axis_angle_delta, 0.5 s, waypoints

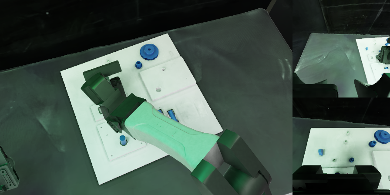R 486 -12 28, 68 2 -73, 6 -100 2, 24. L 340 254 222, 76 1 -65, 1 -100 0, 73. Camera 157 -8 767, 40 -13 -91, -31 -95 0

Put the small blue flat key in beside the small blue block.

right position: 2.0 2.4 6.7; rotation: 0.53 -0.68 0.50 5.0; gripper: 3.1
